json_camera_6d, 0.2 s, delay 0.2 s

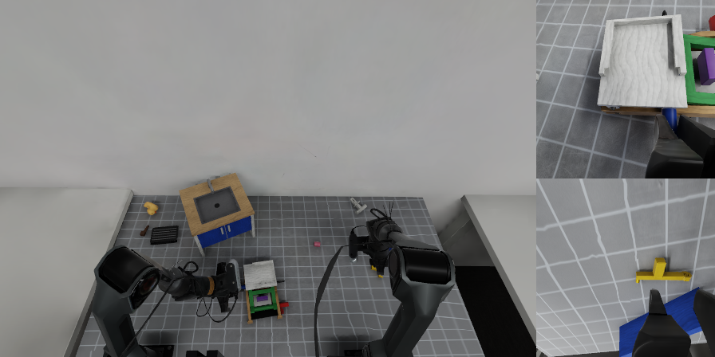R 362 270 929, 26 63 74, 19 -78 60, 34. L -93 351 904, 58 32 74, 15 86 -49, 13. Camera 965, 0 -63 -78
{"right": {"position": [0.362, 0.270, 0.929], "rotation": [-0.947, 0.019, 0.319, 0.186, -0.780, 0.598], "gripper": 0.034}, "left": {"position": [-0.093, 0.351, 0.904], "rotation": [0.799, -0.394, -0.454, 0.146, 0.860, -0.489], "gripper": 0.013}}

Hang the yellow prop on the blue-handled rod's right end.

{"right": {"position": [0.360, 0.277, 0.937], "rotation": [-0.947, 0.017, 0.321, 0.190, -0.774, 0.603], "gripper": 0.034}, "left": {"position": [-0.093, 0.351, 0.904], "rotation": [0.799, -0.394, -0.454, 0.146, 0.860, -0.489], "gripper": 0.000}}
